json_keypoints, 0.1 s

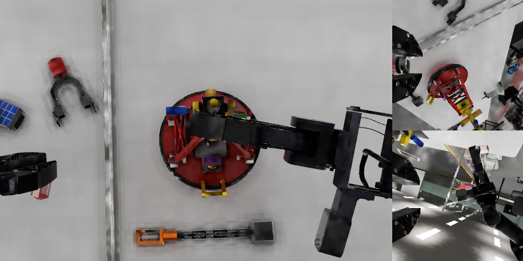R 402 -11 338, 26 97 0, -31 8 95, 37. L 404 221 158, 26 -80 -54, -51 -59 62, 27. Camera 203 11 1071, 25 -2 -97, -8 -100 0
{"right": {"points": [371.6, -127.1, 338.2, 410.9, -13.4, 311.1, 393.6, -8.7, 364.7]}, "left": {"points": [373.5, 316.7, 223.5, 392.4, 207.2, 172.6, 416.4, 234.7, 143.7]}}

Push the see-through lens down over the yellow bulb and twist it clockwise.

{"right": {"points": [345.0, -108.2, 323.8, 390.2, 4.1, 300.3, 386.1, 3.2, 356.9]}, "left": {"points": [370.7, 307.9, 223.7, 411.1, 204.3, 177.6, 417.8, 215.6, 162.5]}}
